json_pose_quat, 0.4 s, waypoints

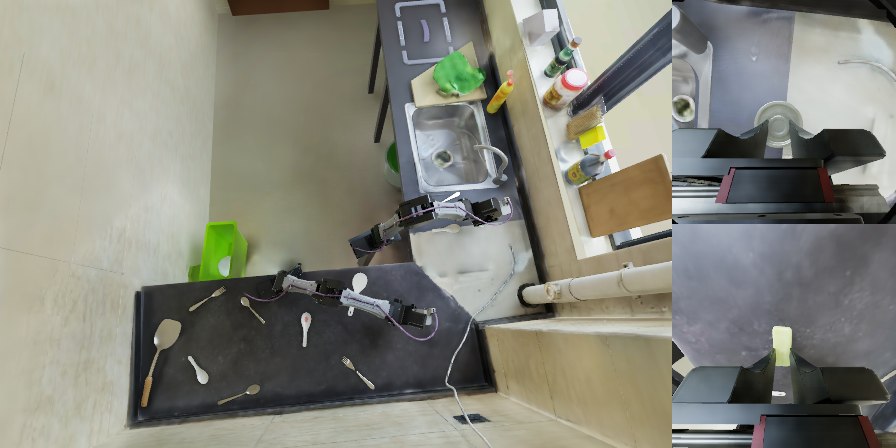R 336 169 62, 15 32 -93, 90 -44 0, 20. L 116 688 96, 17 69 -71, 97 -25 -1, 33. Camera 242 -78 1632, -23 11 -97, 42 91 0
{"right": {"position": [0.336, 0.169, 0.062], "rotation": [0.098, -0.835, -0.520, -0.153], "gripper": 0.020}, "left": {"position": [0.116, 0.688, 0.096], "rotation": [0.240, -0.730, -0.566, -0.300], "gripper": 0.033}}

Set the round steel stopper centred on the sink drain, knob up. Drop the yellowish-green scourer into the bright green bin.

{"right": {"position": [0.336, 0.170, 0.073], "rotation": [0.101, -0.832, -0.520, -0.165], "gripper": 0.018}, "left": {"position": [0.117, 0.688, 0.094], "rotation": [0.239, -0.730, -0.566, -0.300], "gripper": 0.000}}
